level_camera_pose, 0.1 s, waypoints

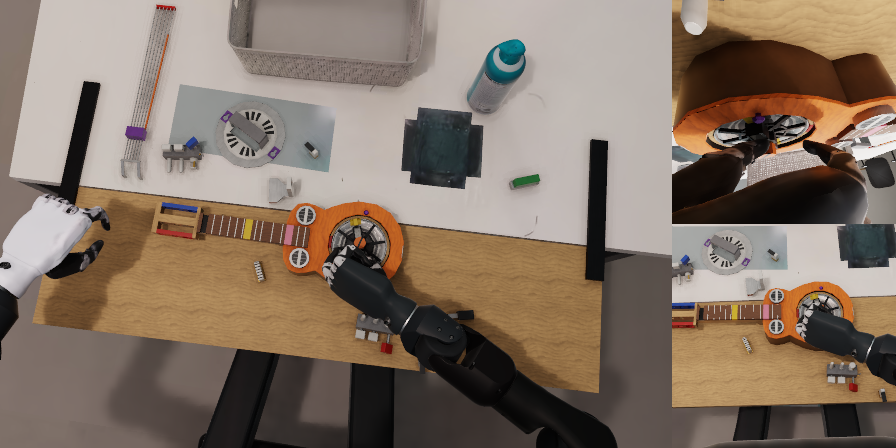R 24 972 152, -9 70 71, -99 -16 3, 31, tips -16 93 168, -16 147 178, -33 104 137, -39 104 115, -53 104 115. L -345 863 158, 52 85 -3, 45 -25 85, 21, tips 42 109 147, 41 159 145, 50 116 106, 63 116 91, 86 113 82. Camera 1038, 0 98 20, 100 0 0
R506743288491570571401484503031t500500500i500500500m500500500r500500500l500500500 L414716290552585497545475585021t500500500i500500500m500500500r500500500l500500500

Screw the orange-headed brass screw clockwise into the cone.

R510743291495569572401487506036t500501500i500499500 L414716290553585498545474585022
